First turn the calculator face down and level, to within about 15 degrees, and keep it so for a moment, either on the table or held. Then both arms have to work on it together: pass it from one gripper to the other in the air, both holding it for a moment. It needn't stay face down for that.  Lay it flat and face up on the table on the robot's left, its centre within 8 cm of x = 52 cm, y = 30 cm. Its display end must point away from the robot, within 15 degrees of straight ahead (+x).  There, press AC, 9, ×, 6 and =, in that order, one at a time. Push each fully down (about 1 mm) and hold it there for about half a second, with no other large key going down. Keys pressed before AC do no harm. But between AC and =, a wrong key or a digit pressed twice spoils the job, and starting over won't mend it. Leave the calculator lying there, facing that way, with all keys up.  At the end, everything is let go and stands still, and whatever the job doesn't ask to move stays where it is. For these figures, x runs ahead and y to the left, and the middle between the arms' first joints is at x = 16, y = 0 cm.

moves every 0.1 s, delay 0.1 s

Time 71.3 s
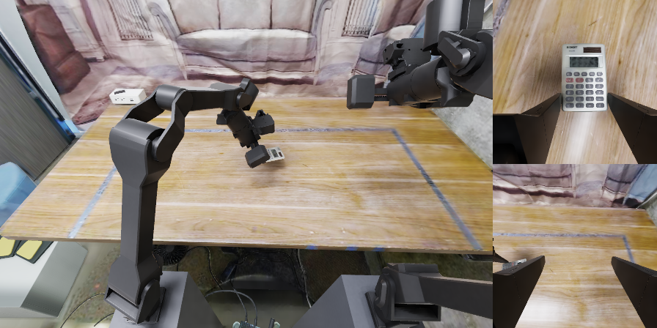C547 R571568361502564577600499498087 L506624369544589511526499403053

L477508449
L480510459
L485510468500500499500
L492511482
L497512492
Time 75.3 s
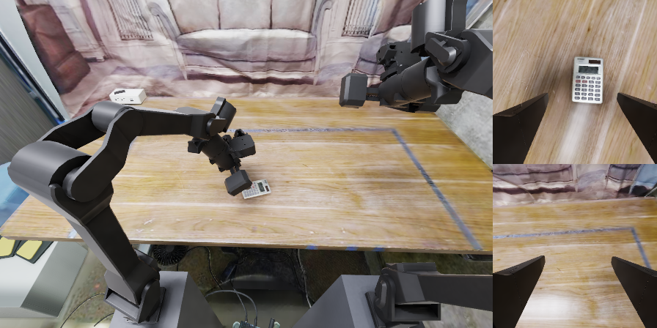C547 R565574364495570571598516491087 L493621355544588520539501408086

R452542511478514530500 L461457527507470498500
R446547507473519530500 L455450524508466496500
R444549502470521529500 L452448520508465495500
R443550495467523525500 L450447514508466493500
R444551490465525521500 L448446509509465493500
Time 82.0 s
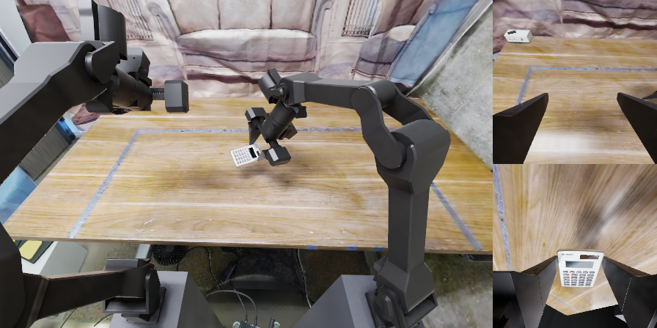C547 R500615373457588519539537416053 L445570365501565576600498501086

R475459576547486504500
R475449578551486502500
R480436572554489500500
R484430564554492499500
R491424551554497498500
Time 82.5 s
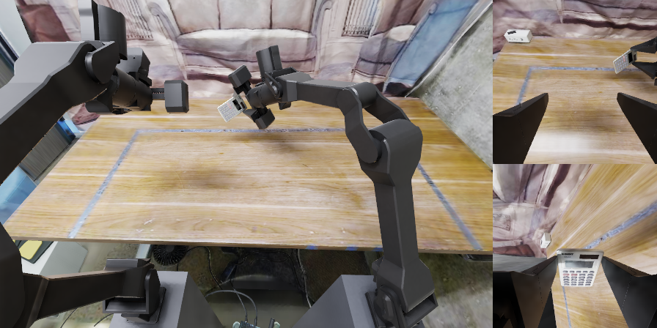C547 R488590414443541571551586491053 L445570365501565576600498501086

R496420542554499497500
R502419527554504496500
R509419518553508496500
R515422502552512497500
R519426492551515498500
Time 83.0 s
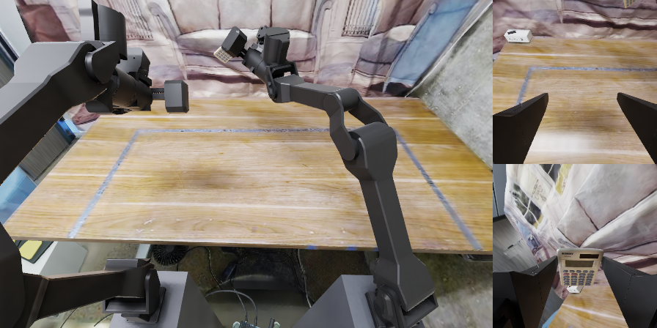C547 R489550429448470580559556559053 L445570365501565576600498501086

R525434481548518500500
R527441472544519501500
R528455468538519503500
R526465467533518504500
R523476469527516505500
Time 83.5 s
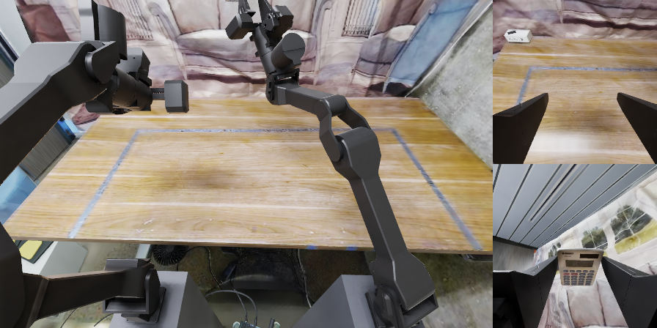C547 R502523417470419551579510561053 L445570365501565576600498501086

R520483472522513504500
R515489478516510504500
R512493483511508503500
R506496490506505502500
R504497495503502501500
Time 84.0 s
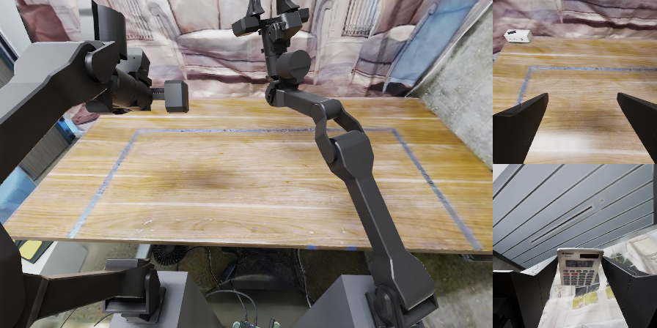C547 R509517407482407532588499548053 L445570365501565576600498501086

R501498499
hold
hold
hold
hold
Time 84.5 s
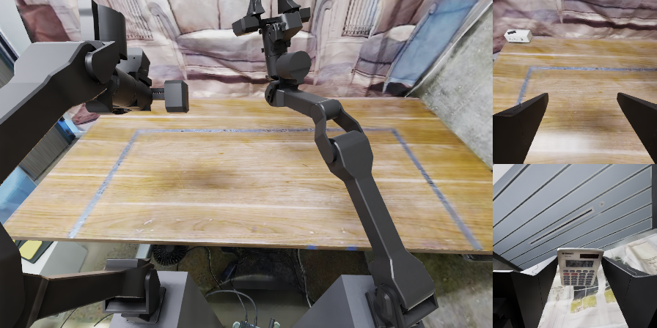C547 R509516407482407531588499548053 L445570365501565576600498501086

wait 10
R498499500498497500500
R496498502495494500500
R493497502488487501500
R490496502483482501500
R489500499474475503500 L505500502502504503500
R487506496468470505500 L509500504504508506500
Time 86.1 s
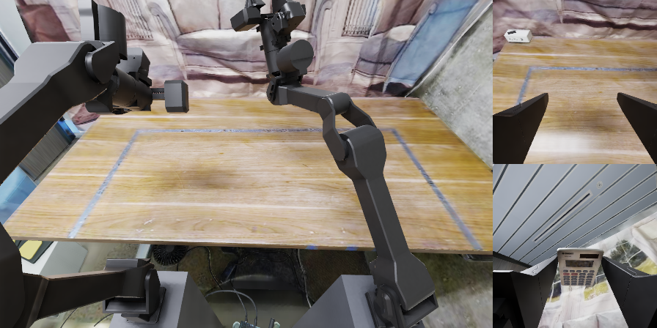C547 R505515408474416548574515566053 L445570365501565576600498500086

R490518486463469509500 L520499507510517514500
R492528479461470510500 L527498509514524520500
R498541469459473512500 L539498507519531528500
R502550463457476514500 L544497504524534532500
R507562455457480515500 L550497497528534535500
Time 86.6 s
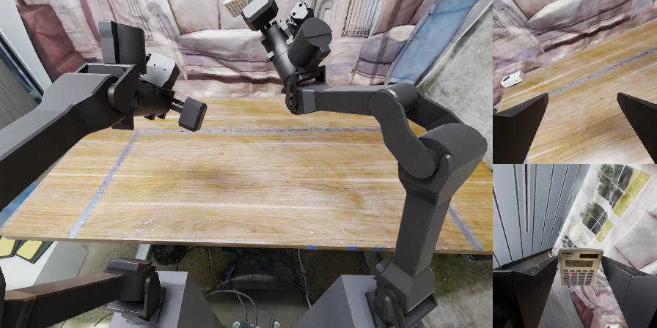C547 R502532395456454577529574561053 L461570368517546587584540462086

R510569451457483516500 L548495492530532535500
R513567453462488514500 L547495484533528535500
R514561457467492512500 L545494479535526534500
R511547468476496508500 L539496476533521530500
R507533476484498506500 L531496475531516526500
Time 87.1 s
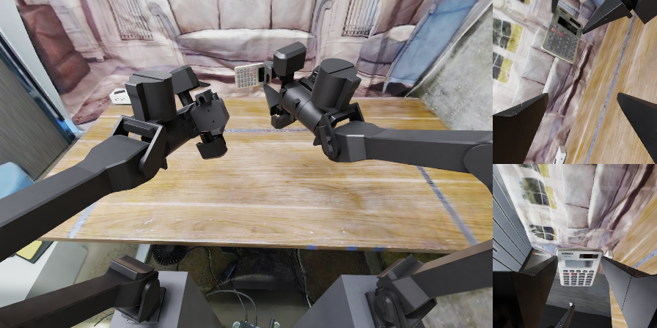C547 R507562372448494585501600507053 L484569360545513588523594474086

R504515488492499503500 L522496478524511519500
R502506496497500501500 L515497483518507513500
L507499491509504506500
L503499496504502502500
hold
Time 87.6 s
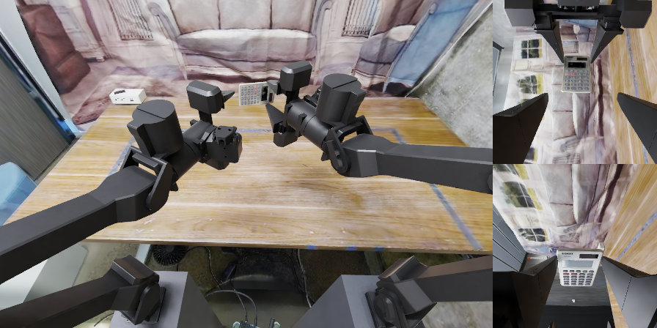C547 R508566368447499585498600500053 L490568353555500584502600499086

hold
hold
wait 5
L502499503500500500495
L503497508501500501495
L508496516
